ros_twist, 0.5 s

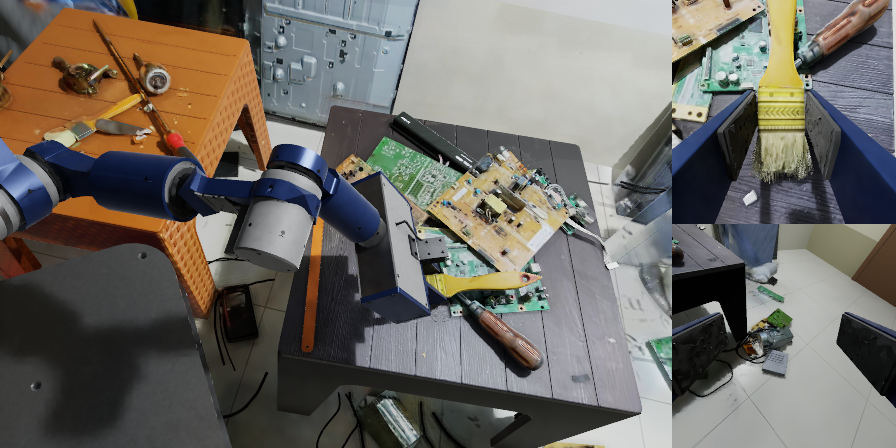R 399 -389 110, 89 -2 -46, 12 -96 27, 86. L 535 -5 43, 57 -22 -79, -36 -93 0, 35. Camera 272 -160 567, 29 47 -84, 90 -42 8

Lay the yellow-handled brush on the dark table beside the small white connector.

right_twist: {linear: {x: 0.163, y: 0.183, z: -0.017}, angular: {x: 0.47, y: 0.75, z: -0.46}}
right_gripper: {position: 0.080}
left_twist: {linear: {x: -0.044, y: 0.094, z: 0.052}, angular: {x: 0.11, y: 0.04, z: -1.10}}
left_gripper: {position: 0.000}
